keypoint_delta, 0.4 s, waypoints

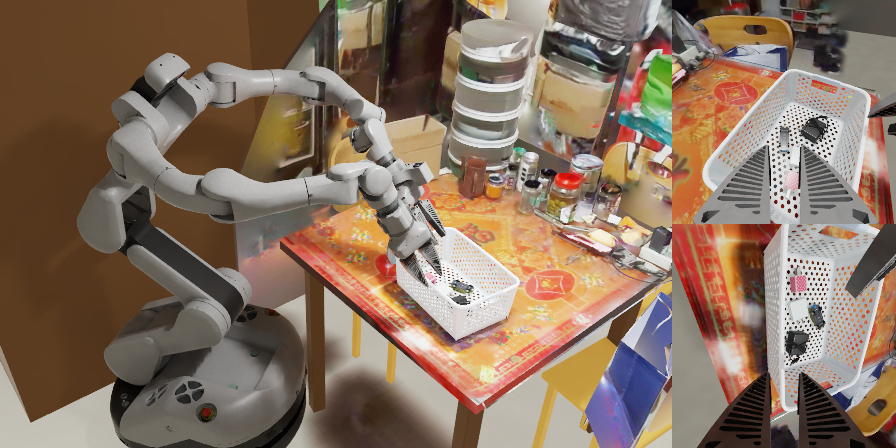R 241 1071 1331, 49 87 0, 77 -43 46, 37. L 278 1066 1500, 57 74 -36, -53 0 -85, 39. Camera 1236, 0 56 83, 100 0 0

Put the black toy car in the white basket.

R484471497496501498503497501 L500500500498500496502500504
